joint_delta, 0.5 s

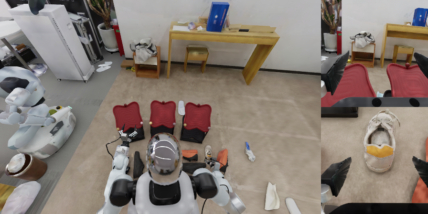R joints -78 52 20 60 48 12 -3, 352 -548 69, 78 -18 -60, -23 -97 0, 88. L joints 82 -64 -34 -124 -30 -4 0, 500 235 597, 96 -18 19, -20 -98 7, 94. Camera -128 24 1557, 64 -4 -77, -7 -100 0

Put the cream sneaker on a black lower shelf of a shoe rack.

R605530471376479510462499
